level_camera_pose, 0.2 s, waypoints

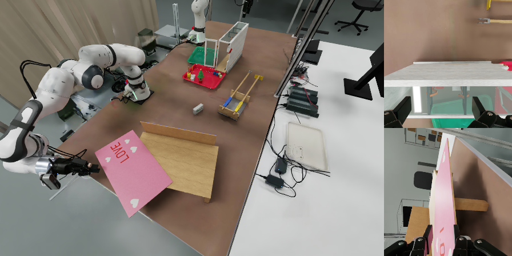R -484 710 277, 97 25 0, -24 96 -16, 34. L 415 462 1426, 0 100 1, -52 1 -85, 87. Camera 864, -2 81 59, 100 2 0
R379678319597525500476596484034 L604616606500600501448501415087

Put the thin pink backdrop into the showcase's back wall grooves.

R380681319599513500488599490034 L604616606500600501448501415088
